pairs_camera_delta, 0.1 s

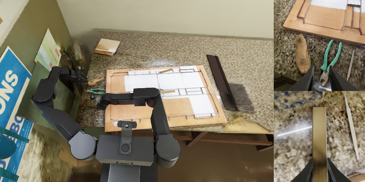R -292 119 1196, -52 38 76, 20 -81 54, 22. L -395 -87 1196, 66 21 73, 32 79 -52, 27. Camera 1088, 2 -56 -83

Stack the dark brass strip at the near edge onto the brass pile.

R: position x=-5 y=+4 z=+0 rotation rx=-0.3 ry=-0.1 rz=-0.2 grip=-11 | L: position x=+0 y=+0 z=+0 grip=+2
